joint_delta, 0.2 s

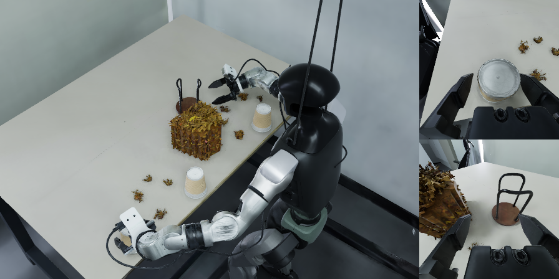R joints -55 -29 -1 50 10 13 58, 436 -132 99, 62 70 -37, 74 -67 -3, 82. L joints -15 64 27 50 -15 15 -62, 273 428 60, 79 -14 -60, -16 -99 1, 80. Camera -321 786 1145, 44 -52 -73, -76 -65 0

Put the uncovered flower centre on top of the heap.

L499502498498501504500501
